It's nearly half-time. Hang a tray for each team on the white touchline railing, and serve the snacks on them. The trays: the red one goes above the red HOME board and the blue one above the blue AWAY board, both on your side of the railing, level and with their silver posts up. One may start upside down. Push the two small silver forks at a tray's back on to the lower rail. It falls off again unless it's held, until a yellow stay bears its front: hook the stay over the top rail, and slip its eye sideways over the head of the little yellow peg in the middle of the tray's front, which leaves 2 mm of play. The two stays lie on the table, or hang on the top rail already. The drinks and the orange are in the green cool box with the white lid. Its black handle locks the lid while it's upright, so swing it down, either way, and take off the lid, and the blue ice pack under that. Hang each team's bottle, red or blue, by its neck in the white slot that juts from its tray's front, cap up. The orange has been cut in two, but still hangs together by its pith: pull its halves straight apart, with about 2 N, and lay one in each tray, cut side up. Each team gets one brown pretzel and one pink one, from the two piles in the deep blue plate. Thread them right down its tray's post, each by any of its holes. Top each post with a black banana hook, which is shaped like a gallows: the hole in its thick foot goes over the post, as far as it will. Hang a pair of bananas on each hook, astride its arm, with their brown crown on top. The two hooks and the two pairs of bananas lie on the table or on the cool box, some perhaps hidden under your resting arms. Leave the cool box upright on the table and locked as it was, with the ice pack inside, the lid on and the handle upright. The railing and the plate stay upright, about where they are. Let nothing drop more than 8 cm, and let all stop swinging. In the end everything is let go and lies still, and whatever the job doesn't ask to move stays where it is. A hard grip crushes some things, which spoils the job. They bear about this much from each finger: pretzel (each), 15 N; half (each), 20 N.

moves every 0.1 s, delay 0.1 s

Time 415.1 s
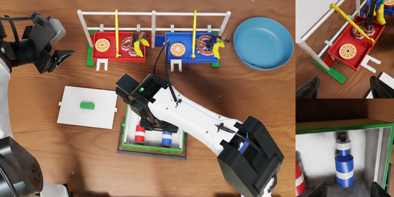C570 R512706304523597499597477487045 L448665350562557554558513420055

R499501489497496504500 L498481460507480487500
R501497494499498503500 L500487459506481484500
R502496495499498503500 L500492460506482483500
R502496496500498502500 L502498459507483481500
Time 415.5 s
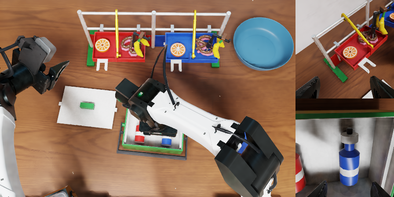C570 R511708301521598496597479490045 L445659339552543574575518436055

R502496496 L503501459508484480500
R501496498 L505506461508486479500
R501496499 L505509465506489479500
R500498499 L504512472504492481500
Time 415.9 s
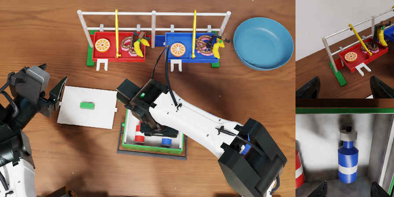C570 R511707301519598496598480491045 L445657326543523587587516453055

L503513478502494484500
L504512483502496487500
L503512486502497490500
L502511488502497492500
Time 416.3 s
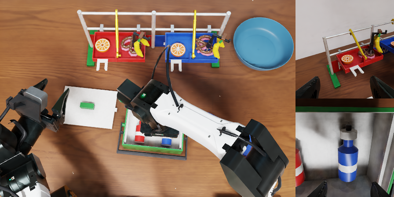C570 R511707300519598497598481491045 L446660319539511591591507460055

L502510490501498493500
L502508491502498494500
L501508491502498495500
L501508490502498495500
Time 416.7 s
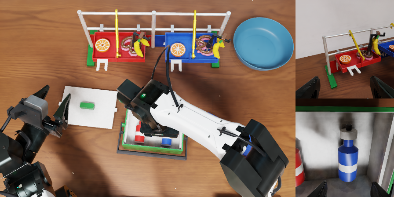C570 R511707300519598497598481491045 L446662316537506592593503462055

L501507493501499496500
L501505495
L500504497
L500504497
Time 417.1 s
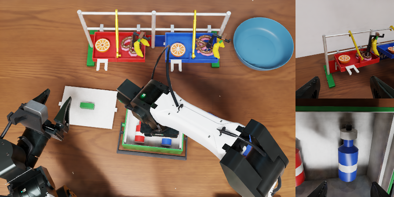C570 R511707300519598497598481491045 L446663315537504593593500463055

L501504497
L501504498
L500502498
hold
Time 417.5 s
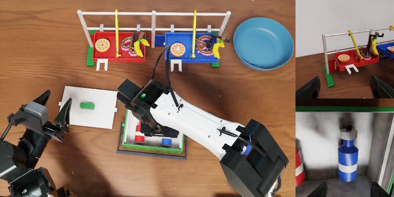C570 R511707300519598497598481491045 L446663314537504593593499463055

hold
hold
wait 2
R502512501
R504521501
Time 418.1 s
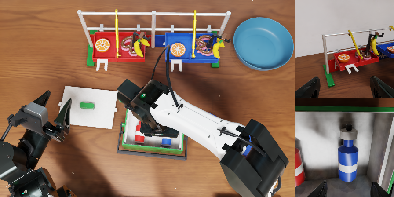C570 R511707301518598497598481491045 L446664314537504593593499463055

R507523500499501499500
R508521500
R507519501
R507518500
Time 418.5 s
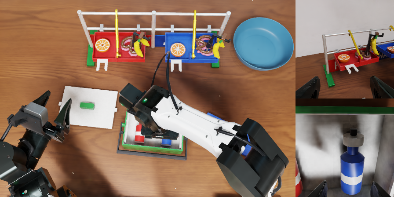C570 R511713300517599499598483491045 L446664314537504593593500463055

R507517500498500498500
R507517500498500497500
R508517500498500497500
R508517501498501497500
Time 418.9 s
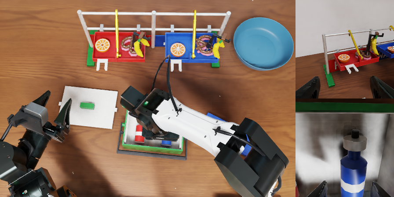C570 R511716300516599499598484491045 L446664314537504593593500463055

R509518500497501496500
R508517501497501496500
R508515501497501497500
R508512501498501497500
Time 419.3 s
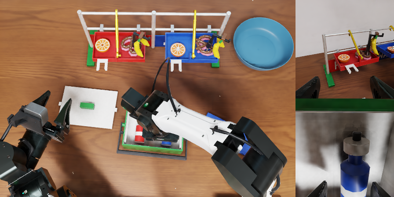C570 R512718300516599499598484491045 L446664314537504593593500463055

R508510501498501497500
R507509501498500497500
R506509502498500497500
R506509502498500497500
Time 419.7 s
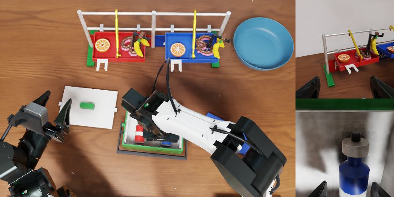C570 R512719300516599499598484491045 L446664314537504593593500463055

R506508501498501498500
R504504501
R502502501
hold
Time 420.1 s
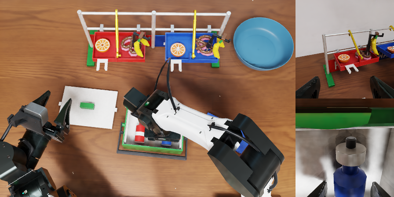C570 R513721300518598497598482491045 L446664314537504593593500463055

hold
hold
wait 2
R499499500500500500494
R499499500500500500494
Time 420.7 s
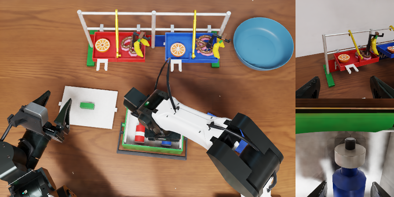C570 R514721300518598497598481491043 L446664314537504593593500463055

R499499500500500500488
R499500500500500500488
R499500500500500500488
R499500500500500500488
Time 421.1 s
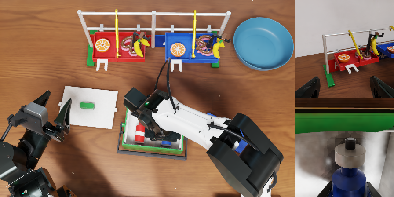C570 R514721300518598497598481491031 L446664314537504593593500463055

R499500500500500500494
R499500501500500500494
R499500501500500500494
R499500501501500500504
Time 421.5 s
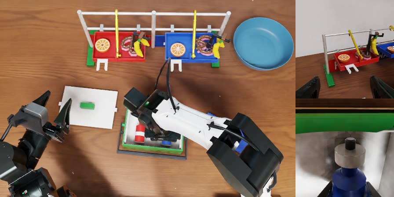C570 R514721300518598497598481491031 L446664314537504593593500463055

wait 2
R494482503502499502500
R488465507504499504500
R490454507506498505500
R496449505508497505500
R503455503511494505500
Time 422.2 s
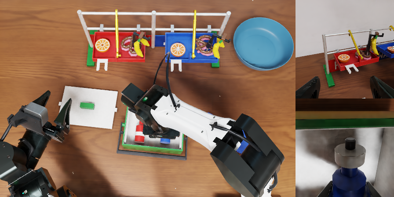C570 R513715301519598497598481491031 L446664314537504593593500463055

R504462505514491505500
R504472509518489505500
R506482510520488504500
R507485511521488503500
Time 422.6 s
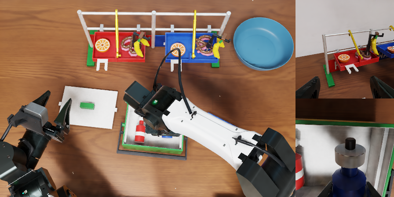C570 R513706304512599511599488495031 L446664314537504593593500463055

R508485511522489502500
R508483512523490502500
R510482512523490501500
R511481511523491500500
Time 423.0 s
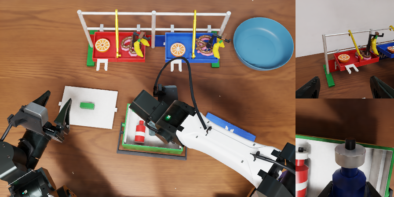C570 R513704308504594534600494503031 L446664314537504593593500463055

R512481510524492500500
R512482510524494499500
R513483510524495499500
R513484511524496498500
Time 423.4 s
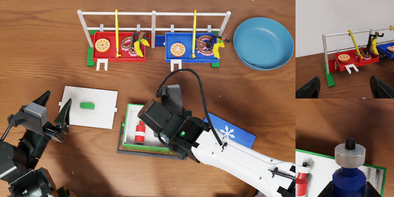C570 R514701313498583556600497509031 L446664314537504593593500463055

R514485510524497497500
R514486514525500497500
R515486517525502498500
R514488519525503498500
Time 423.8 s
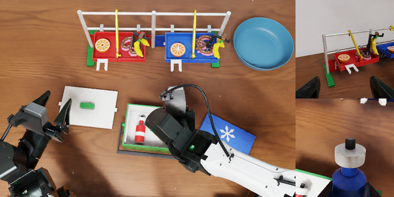C570 R515698320493563578599498510031 L446664314537504593593500463055

R513491520524504497500
R513501520521506495500
R514513520517507493500
R517517518513507493500
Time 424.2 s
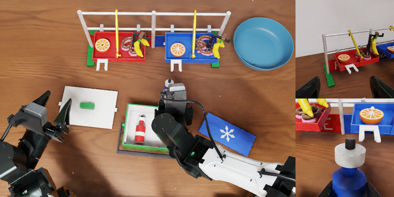C570 R514695327492540591600503507031 L446664314537504593593500463055

R518516515511507494500
R517511510508505494500
R515509508505504494500
R514506507503503495500
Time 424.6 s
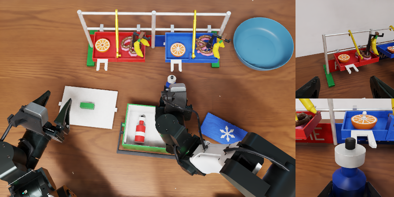C570 R516699333498528596600501502031 L446664314537504593593500463055

R512504507502503497500
R510502506502502497500
R508501506502502498500
R507500507503502499500
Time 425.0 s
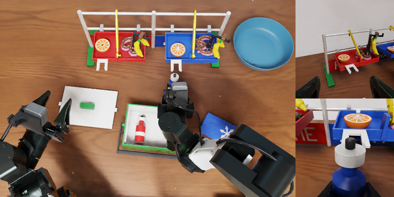C570 R518702336501526597600498500031 L446664314537504593593500463055

R506499508503501500500
R504497506
R502496503
R500494502
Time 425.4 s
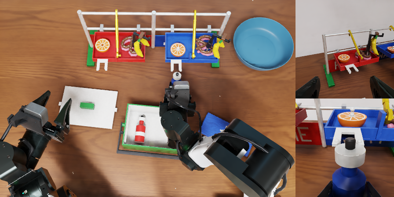C570 R520703338503524597600497498031 L446664314537504593593500463055

R499494502
R499494501
R499494501
R500495501
R500495501
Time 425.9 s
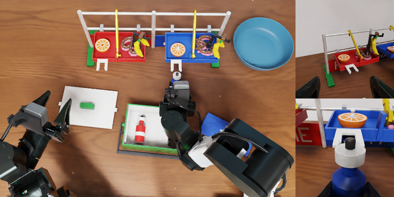C570 R520703338503524597600497498031 L446664314537504593593500463055

R500496501
R500496500
R500496500
R500496500
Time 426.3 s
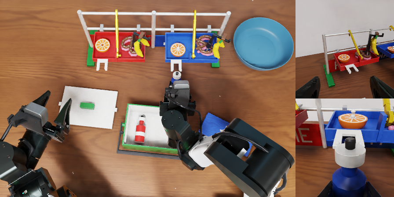C570 R520703338502524597600497499031 L446664314537504593593500463055

R500496500
R500496500
R500497500
hold
hold
